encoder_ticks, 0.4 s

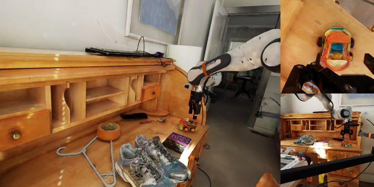R joints -43 58 0 -63 0 122 -76, 564 -529 90, -1 0 -100, -53 85 0, 83. Camera 362 466 456, 50 -83 -26, -84 -54 10
1553,2713,2053,1335,2052,3435,1186,83

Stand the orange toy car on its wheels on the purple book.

1553,2768,2054,1373,2055,3455,1189,83
